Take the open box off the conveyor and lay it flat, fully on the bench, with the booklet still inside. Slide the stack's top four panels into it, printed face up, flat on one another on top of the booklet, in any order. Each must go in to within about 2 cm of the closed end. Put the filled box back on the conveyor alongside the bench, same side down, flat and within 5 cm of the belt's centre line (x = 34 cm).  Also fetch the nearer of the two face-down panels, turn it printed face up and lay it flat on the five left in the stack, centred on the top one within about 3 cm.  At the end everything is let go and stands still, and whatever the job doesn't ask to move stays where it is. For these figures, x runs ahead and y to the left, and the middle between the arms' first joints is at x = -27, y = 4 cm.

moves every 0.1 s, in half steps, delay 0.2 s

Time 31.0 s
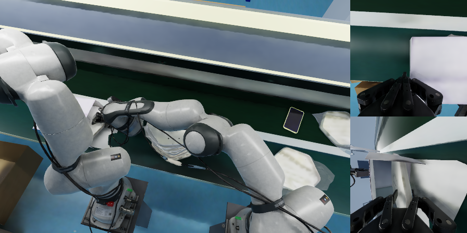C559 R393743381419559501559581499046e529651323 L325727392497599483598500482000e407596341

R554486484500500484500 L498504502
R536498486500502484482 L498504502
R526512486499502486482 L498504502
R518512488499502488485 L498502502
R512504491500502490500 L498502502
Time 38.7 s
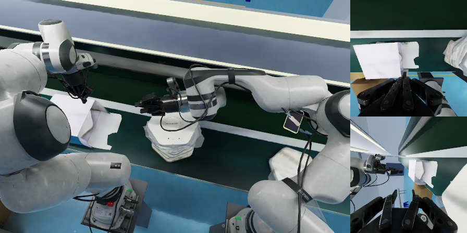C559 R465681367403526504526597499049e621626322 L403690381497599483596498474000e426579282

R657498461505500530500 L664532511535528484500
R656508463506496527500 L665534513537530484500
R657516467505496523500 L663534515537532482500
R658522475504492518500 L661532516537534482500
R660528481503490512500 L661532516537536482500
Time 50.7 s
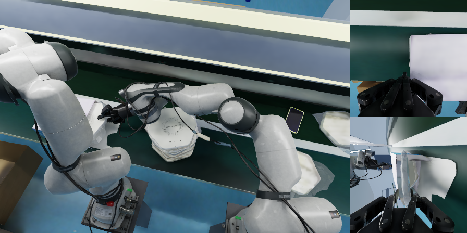C559 R403726378410542486543590497045e550648335 L324727391496598480598500479000e407597342

R428568518514496480500 L507504503504496499500
R422562519513496485500 L507504503504496499500
R438538518508498490500 L507504503504496499500
R458520515505500495500 L506502501
R498504509503500495500 L504502501
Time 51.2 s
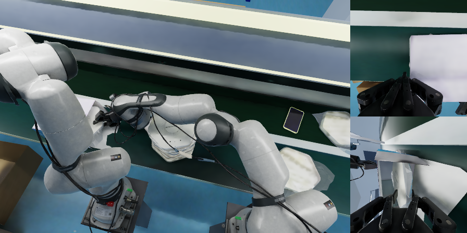C559 R393740379416552488552585506046e536655329 L324727391496598481598500480000e408597342

R533496503501500494500 L504502499
R552492497502500491500
R565492488502500489500
R563488480502498489500
R560486474502498489500
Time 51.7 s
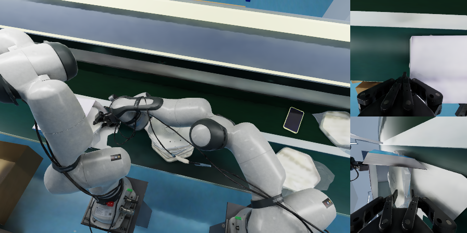C559 R395742381416553489553585506046e535656328 L325727392496598482598500481000e408597342

R550486475504498489500
R542488476504500491500
R530490479502500491500
R523492483503500493500
R517492486503500495500
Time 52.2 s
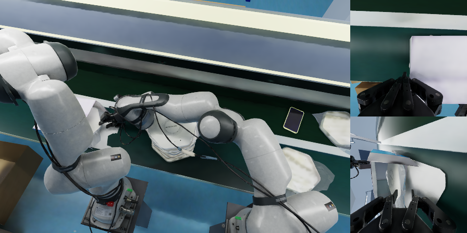C559 R402742379418556488555583507046e540651331 L325727392497598482598500481000e408597342

R514492491
R512492491
R513490493
R511490493
R509492496
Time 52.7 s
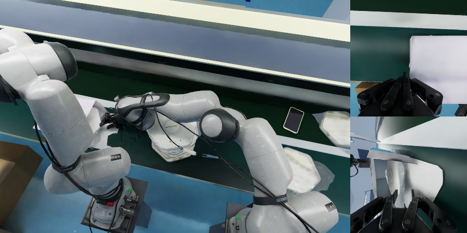C559 R403741378418556488556583507046e541649331 L325727392497598482598500481000e408597342

R508498498
R506504501
R504508501
R500506502
R497504503
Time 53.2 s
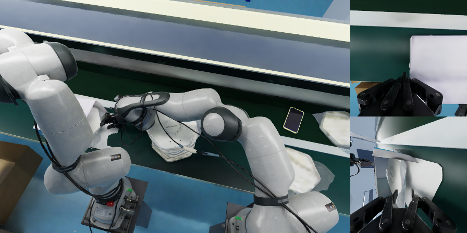C559 R404740377419558489557582508046e542646331 L325727391497598482598500481000e407597342

R494500501
R494500501
R494500501
R494500501
R494500501
R494500501
R490496502498500502470
R486492503499502504470
R471494506498502509473
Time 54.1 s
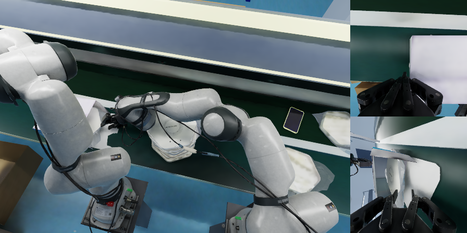C559 R405740377419558489557582508042e541646331 L325727391497598482598500481000e407597342

R457494508496502511484
R443496511497500515494
R437500512496500517500
R438504514496500517500
R442508515496500517500
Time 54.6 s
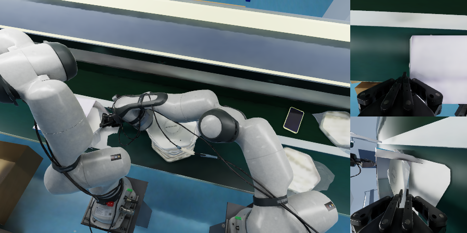C559 R399738377417555489554584508015e539649330 L325727391497598482598500481000e407597342

R446506516496500517500
R451506517496500517500
R459506517495502515500
R465506518497502513500
R472506514498500511500
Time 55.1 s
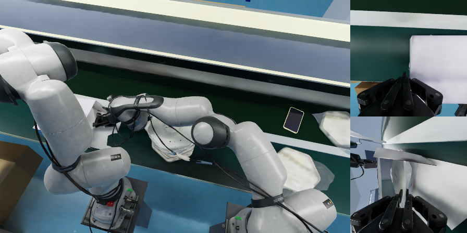C559 R390738378414549488548587507015e534657328 L325727391497598482598500481000e407597342

R478506513498500509500
R484506512497500507500
R490506510497500507500
R493508508497500505500
R497508507
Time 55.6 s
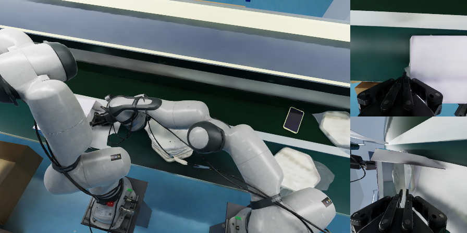C559 R387738379412546489546589506015e531661326 L325727391497598482598500481000e407597342

R497508507
R497508505
R499508504
R501506504
R500504502
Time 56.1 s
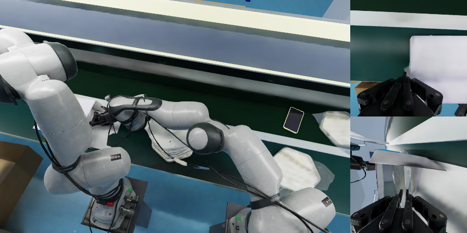C559 R386739380411545489545589506015e531663325 L325727391497598482598500481000e407597342

hold
R502496500
R502496500
R502496500
R502498500
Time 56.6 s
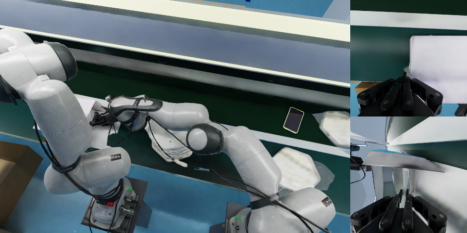C559 R386739380411544488544590505015e533663326 L325727391497598482598500481000e408596341

R502498500
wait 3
R537468492 L484456503
R571438488502502498500 L471412506
R601408484 L486370503
R622390477503502497500 L510348498
R634388466503502497500 L565366488
R640396457503504497500 L610392480
R643408450505504497500 L648430473
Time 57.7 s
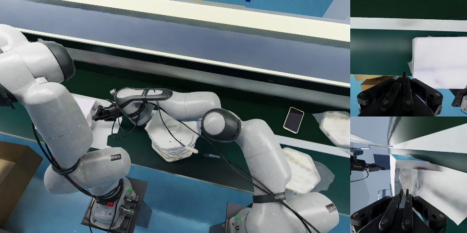C559 R397722382409540490540591502015e547651333 L322707392496598482598500480000e410591334

R642416448505506497500 L671458466
R642422448506506499500 L680474460504494499500
R643424450504506501500 L683476457504494499500
R647430451505506503534 L681474456506496499500
R649436453505508505534 L679472456506496499500
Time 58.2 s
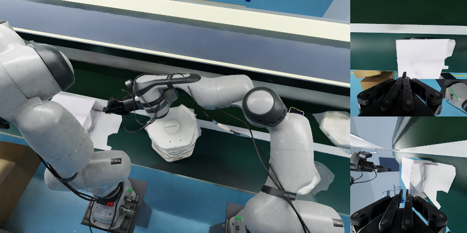C559 R419701379407535494535594500015e574635337 L347696389496598480598500480000e418582315

R653448452506508509531 L676470455506496499500
R655458449505508511521 L674472455506496499500
R654468447503508516511 L673476460506498501500
R652476448502508520500 L672482462508500500500
R653484450503508522500 L671494468510504500500
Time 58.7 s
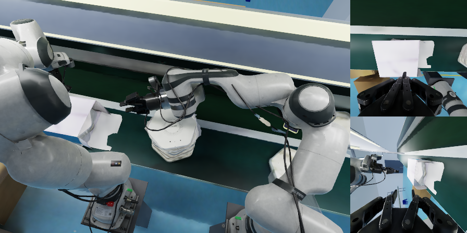C559 R446688373404528498528596500050e604633333 L378690383497598481598499480000e424578294

R651490450503508524500 L668504473514508497500
R651496452504504526500 L670520483517512494500
R649498451504502526500 L671532493520514489500
R648502455503498524500 L671544503526518486500
R649514459505496521500 L670552509528520486500
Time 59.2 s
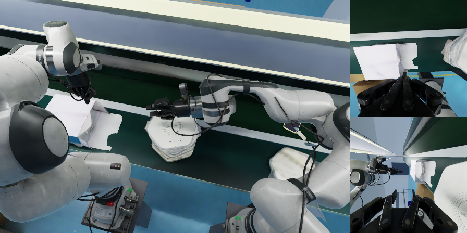C559 R475686367401515502515599499050e633640318 L407690381496599487596500470000e426580279

R649524463504494518500e586480370 L669554512528520486500
R650532465503492512500 L667554512528520486500
R651538469503490505500 L665554513527520484500
R650540473502486502500 L663554513527522484500
R649546477499484496500 L658560512523520485500
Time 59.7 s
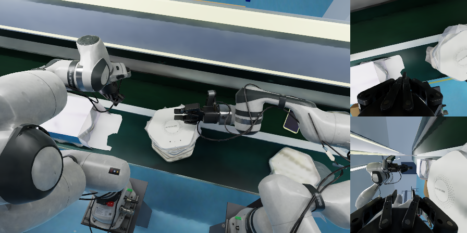C559 R503686363400499500499600500050e651640296 L437699384501600502588500453000e424581275

R648550486499482494500 L654568511520520487500
R648558494498480492500 L630590504508512492500
R645562499498480492500 L608612499500504498500
R626574503498480492500 L592590482
R608582505499482494500 L587560468496492499500
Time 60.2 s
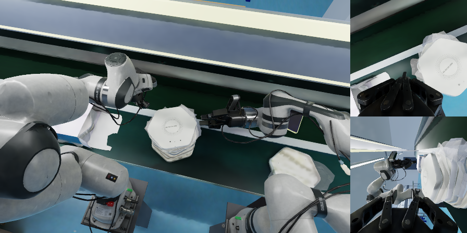C559 R531693359401497489497600500050e655635282 L462710385508599513580502440000e425579282

R571586507499486494500 L584528461497492497500
R543590507501488496500e488520558 L581506459501490496500
R514580509502490498500 L571498462503490495500
R500572510504492499500 L565498461503490495500
R494558511505496503500 L555498461501492494500
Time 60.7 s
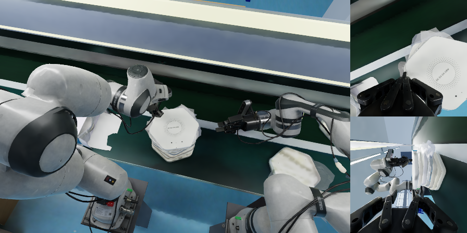C559 R547708358402500480501600497050e655636284 L476717379506599511579502439000e430578291

R494546511507498505500 L547500463501492494500
R498530511507500505500 L538500467501492494500
R501518512507500505500 L530502471501492496500
R501510512507502505500 L521502475499490496500
R500506510507502505500 L514504480499490496500
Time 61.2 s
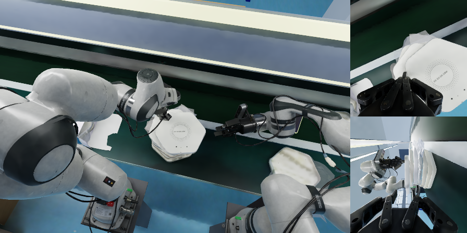C559 R546716358403501477502600497050e654639290 L483716375506599512579502439000e431578289

R500506510507502505500 L510504481499492494500
R500506510507500503500 L508504482499492494500
R498506509 L508504482499492496500
R497504507 L506504482499492496500
R497502505 L507506484499494496500
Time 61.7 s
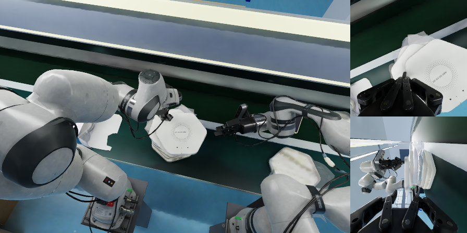C559 R546716358403501477501600500050e654640290 L484716375507599512580502440000e431578289

L503506487
L502506491
R500496502 L501504496
R500496502
R500496502 L501498504
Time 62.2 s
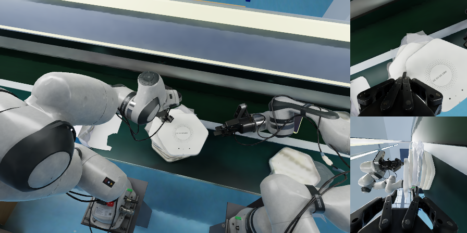C559 R546717359403501477501600501050e654640291 L485717372508599511582500442000e430578288

L502498508
L502498508
L502498508
L501498506
L501498506
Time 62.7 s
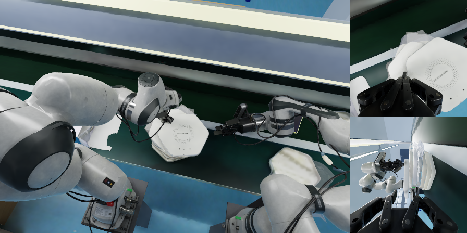C559 R546717359403501477500600500050e653640292 L485717372508599511582500442000e429578286

L501498504
L501498504
R474500495 L462470513
R447500491 L425442521
R426500488 L386420523497498503500
R411502489 L361406521495498503500
R419502493 L348406509491496506500
R434502496 L342414498488494509500
R457502499 L340422490484490512500
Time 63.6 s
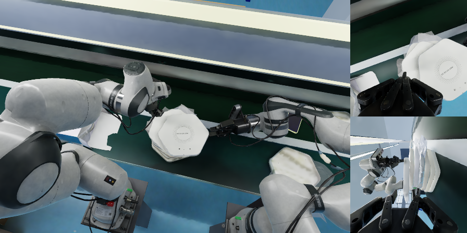C559 R536716357403500476500600499050e652641294 L469706377508599509584498446000e424581277

R476500503 L341428486480490513500
R487500505502506500500 L341432486478490513500
R489500507502506500500 L340434488478490513500
R489500507502506500460 L338434489478488513500
R489500507502506500460 L338434489476488513500
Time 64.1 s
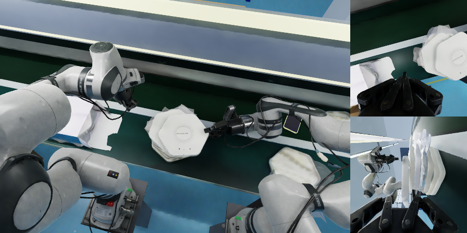C559 R532716356403500476500600499050e651641296 L441693375503600499589497455000e422584265

R491498504500504500460 L338434489476488513500
R495496503500504500464 L336436489474488514500
R486454503500504500474 L334438492472488512500
R477410505500504500478 L334440492470488513500
R448384507500506500479 L343444492472488512500
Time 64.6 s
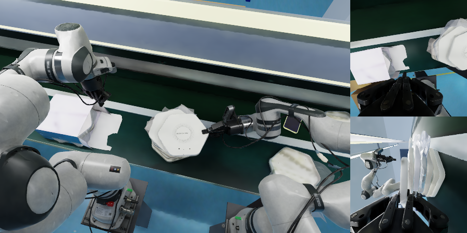C559 R530716357402501478501600500021e652641295 L414682374498599488594498465000e425584266

R426382506497506497479e484432491 L351446492472490512500
R400408504496506493490e473440516 L365452493474492510500
R382432502493506489490 L377454492475492510500
R369454502493506487490 L392460491477494509500
R361466508493506487490 L404466491479496509500
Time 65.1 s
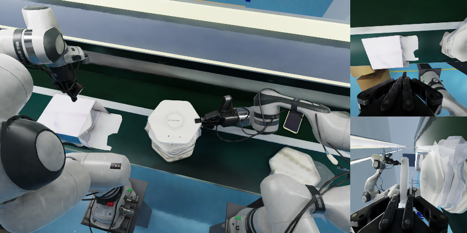C559 R516696362401498487498600502021e651637295 L391673373495597477597499474000e426581276

R356476514495506489490 L422472489481498506500
R353478520496506491490 L434476488483498506500
R350482525496506493490 L450482487486500503500
R349484529496506493490 L460486486488502503500
R346490536496506493490 L468488485490504502500
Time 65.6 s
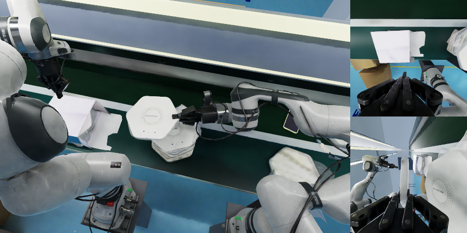C559 R491692363401509493509600499021e642636308 L381669374493595471598500478000e425579283

R345492539496508493490 L472490484490504502500
R343498539497508488490 L474490483490504502500
R340502535497510486490e362526600 L474490483491504504500
R350512533496508482490 L477492487495502503500
R359520531495506479490 L486494491
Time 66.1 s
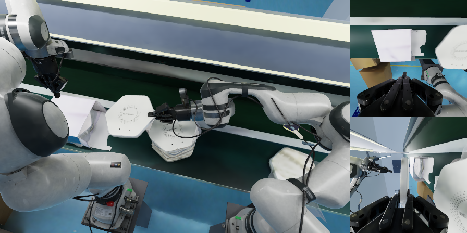C559 R464694366402519498519598497021e624641326 L379668373493594468597500477000e425579285

R380528533497504478490 L493498495
R397534535497502476490
R419538534495500479490
R434536535497498478490
R450522532498498480490
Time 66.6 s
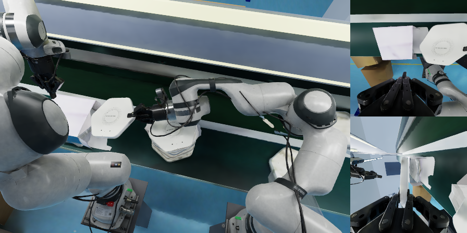C559 R444701368405532499532595493021e602640337 L376667372492594467597500477000e425579285

R457510528498496484490
R468494521500496490490e440438489
R477484515501496494490e459452489
R482482512
R485484507
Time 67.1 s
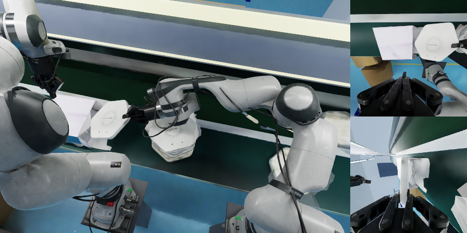C559 R439706371408540500540591491021e591634338 L376667372492594467597500477000e425579285

R485486505
R485486505
R485488505
R488490503
R492494500
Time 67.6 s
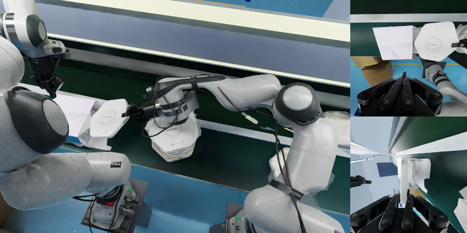C559 R438705372408540498540591492021e589632337 L376667372492594467597500477000e425579285

hold
hold
R504504501
R504504501
hold
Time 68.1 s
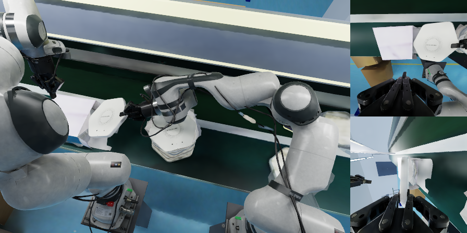C559 R436704372409541498541591493021e587629336 L376667372492594467597500477000e425579285

hold
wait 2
L466526514502500500500
L432552525506498499500
L401576534507498496500
L381592537505498497500
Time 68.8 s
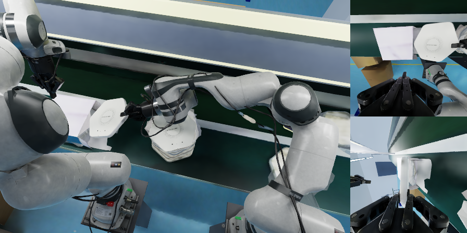C559 R437705373409542498542591493021e587629336 L374669373491595469597501477000e424579288

R498498498 L376596540505498497500
R497498497 L377594546505498497500
R498498498 L380590551507498494500
L379588555507498494500
L377588554507498494500
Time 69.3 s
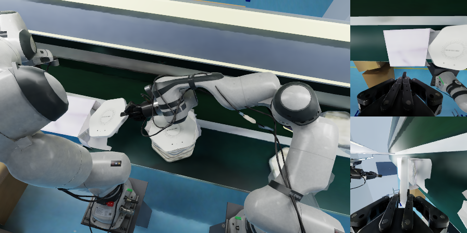C559 R437705372409541498541591492021e588630336 L353685379492596474598502478000e421579302

L375590554507496496500
R478512501 L373590555507496496500
R455522502502502500490 L370592553507498496500
R431534505 L380604549507498496500
R417544512 L392614547505498497500
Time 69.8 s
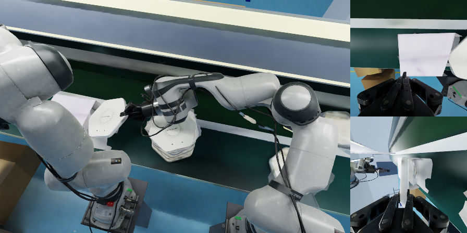C559 R436705372408540497540591492021e586631337 L333701387495598480598501479000e415585323

R410552520 L430624534
R410556526501504496490 L464626524
R413556532503506493490 L493600516
R415556533502506491490 L508572510
R423560529504506489490 L514538507506498499500
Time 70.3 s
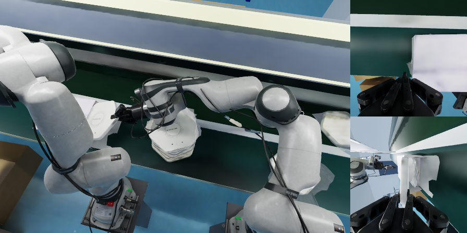C559 R422711372408539497539592492021e575638339 L322722391495598480598501480000e408595339

R426566527503506487490 L517518502508498498500
R429568524503504487521 L516508498508496498500
R434572525503504485520 L518504496505496497500
R434578525503504485520 L518502496505496497500
R431576523505504487512 L516500497505496497500
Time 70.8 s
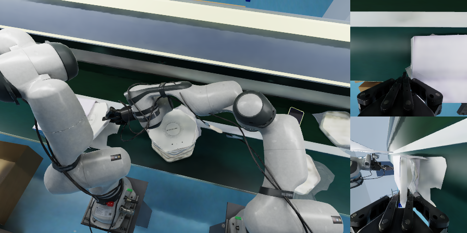C559 R410720375410543498543590494029e559643337 L324727392495598480598501478000e407597343

R424562525506502489500 L514498497505496497500
R418552526506500490500 L512498497505496497500
R415544531506500490500 L512498497505496497500
R411538532508500492500 L510498498506496499500
R430520528507502494500 L508498498
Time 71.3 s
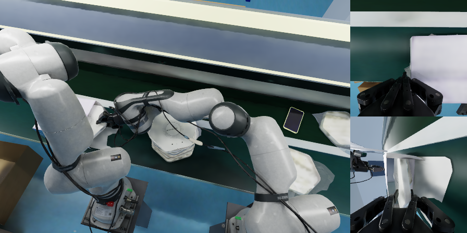C559 R399734376413550498550587497041e543649332 L325727392495598481598500479000e408597343

R452506523505504497500 L505498497
R493496516 L505500497
R531492510 L503500497
R552490505 L503500497
R563492496
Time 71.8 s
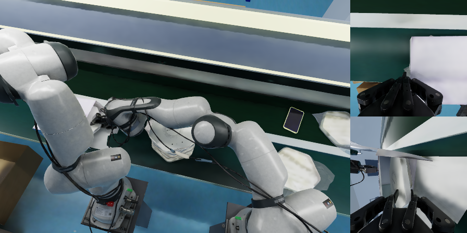C559 R392738378414551499551586499041e536653328 L326727392495598483598501480000e408596341

R561492489
R556494484
R545494480
R537496482503500493500
R525496484503502493500
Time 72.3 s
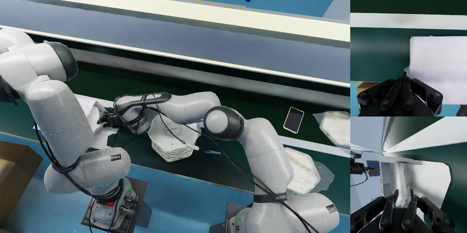C559 R401737379413550500550587498041e543651333 L326727392495598483598501480000e408596341

R518496488503502493500
R512494491503502493500
R511494495503502493500
R512494497505502493500
R512494497505502493500
